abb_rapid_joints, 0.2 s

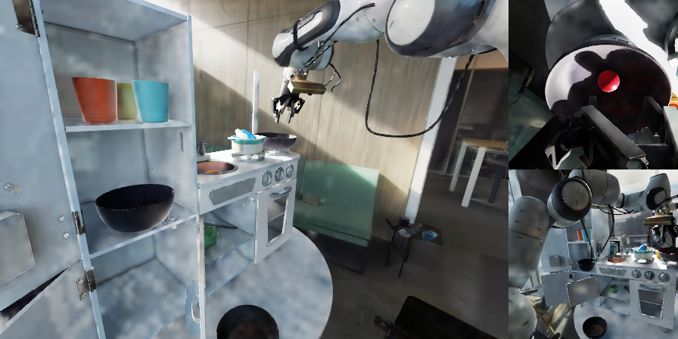R joints -8 27 -19 -72 11 122 -7, 740 -288 597, 35 -14 -93, 34 94 -1, 48. Camera 131 413 643, 71 -65 -27, -67 -75 4
MoveAbsJ [-7.6,27.0,-18.6,-71.9,10.7,122.0,-7.2], vmax, fine, tool0;
g_MoveTo 48.3;

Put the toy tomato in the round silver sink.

MoveAbsJ [-7.7,27.4,-18.7,-71.9,11.2,123.5,-6.3], vmax, fine, tool0;
g_MoveTo 48.4;
